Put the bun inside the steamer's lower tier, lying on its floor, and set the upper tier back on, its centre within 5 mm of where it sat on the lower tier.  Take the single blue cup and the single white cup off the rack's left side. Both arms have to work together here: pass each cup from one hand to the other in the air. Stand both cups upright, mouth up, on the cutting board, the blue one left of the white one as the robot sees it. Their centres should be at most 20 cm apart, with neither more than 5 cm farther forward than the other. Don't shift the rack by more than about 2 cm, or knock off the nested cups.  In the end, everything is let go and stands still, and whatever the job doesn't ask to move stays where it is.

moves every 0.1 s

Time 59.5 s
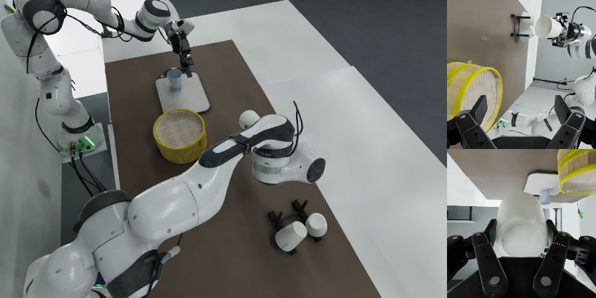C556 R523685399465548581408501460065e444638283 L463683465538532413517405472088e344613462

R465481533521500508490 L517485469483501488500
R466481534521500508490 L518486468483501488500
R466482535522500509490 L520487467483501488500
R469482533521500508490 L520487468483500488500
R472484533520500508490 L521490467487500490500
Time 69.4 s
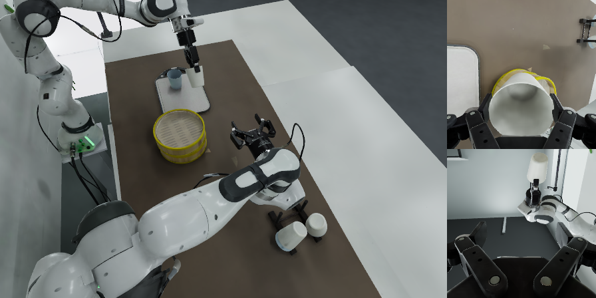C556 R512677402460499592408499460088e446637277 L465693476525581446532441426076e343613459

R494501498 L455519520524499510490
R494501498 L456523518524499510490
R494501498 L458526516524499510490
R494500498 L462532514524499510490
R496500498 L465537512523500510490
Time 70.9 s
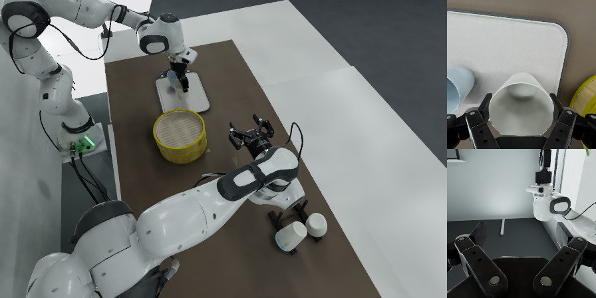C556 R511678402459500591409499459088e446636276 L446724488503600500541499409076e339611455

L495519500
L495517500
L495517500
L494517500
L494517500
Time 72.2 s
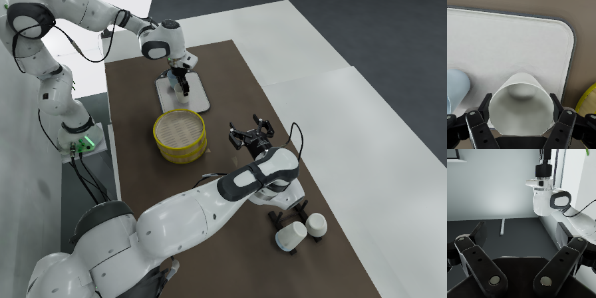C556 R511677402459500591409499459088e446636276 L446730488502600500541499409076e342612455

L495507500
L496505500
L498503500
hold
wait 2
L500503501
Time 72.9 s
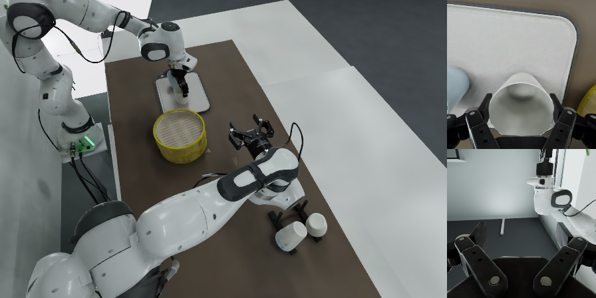C556 R511677402459500591409499459088e446636276 L445732488502600501541500409076e342612455

L500506501
L500509501
L500510500
L500508500500500500514
L500505500500500500512
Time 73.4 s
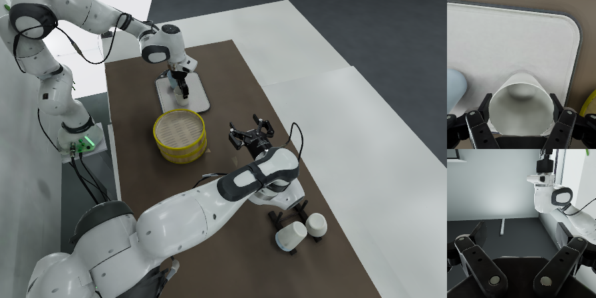C556 R511677402459500591409499459088e446636276 L445735488502600501541501409079e344612456

L500502500500500500512
L500500500500500500507
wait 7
L499489501
L499478500
L499460500
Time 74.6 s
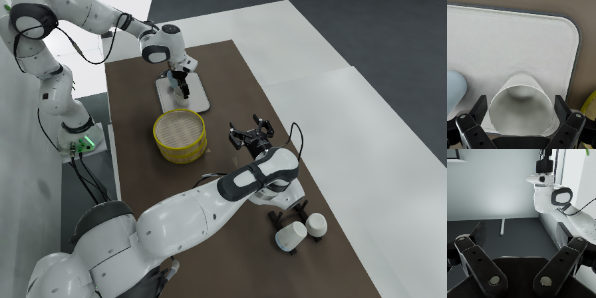C556 R511677402459500591409499459088e446636276 L446734488502600502541500409088e343612455

L497444499
L495435499
L493433498
L492442498
L492453497
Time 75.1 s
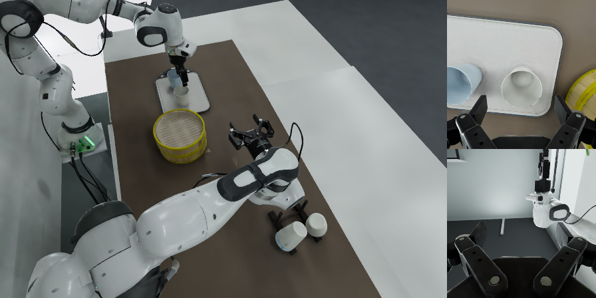C556 R511677402459500591409499459088e446636276 L447713488503600502541500409088e335611454

L493470497
L494484497
L495492497
L495495497
L495495497
L495495497
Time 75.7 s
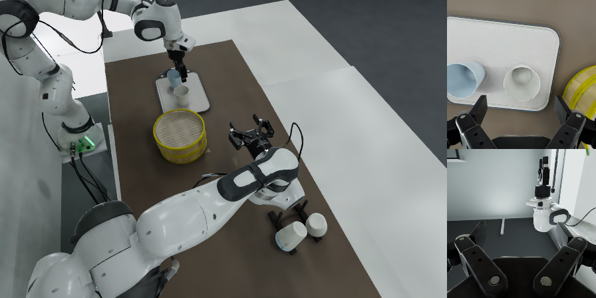C556 R511677402459500591409499459088e446636276 L446709488503600502541500409088e333610453

L495495497
L496495498
L497495499
L498496499
L498498499
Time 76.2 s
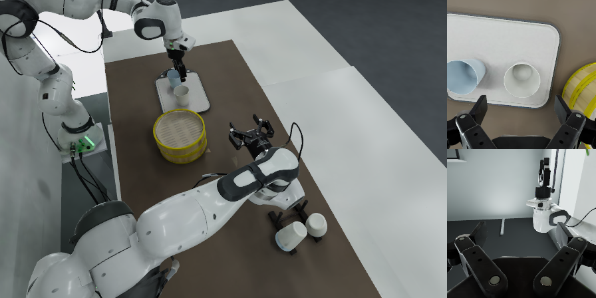C556 R511677402459500591409499459088e446636276 L445708488502600501541501409088e333610453

hold
hold
hold
hold
hold
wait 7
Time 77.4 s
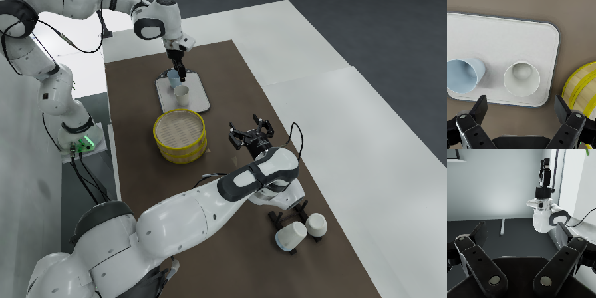C556 R511677402459500591409499459088e446636276 L445708488501600501541501409088e332610453

hold
hold
hold
hold
hold
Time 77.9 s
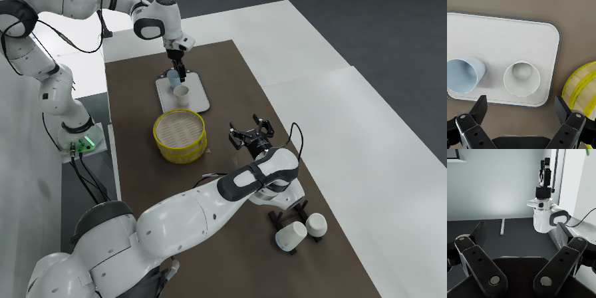C556 R511677402459500591409499459088e446636276 L445708488501600501541501409088e332610453

done
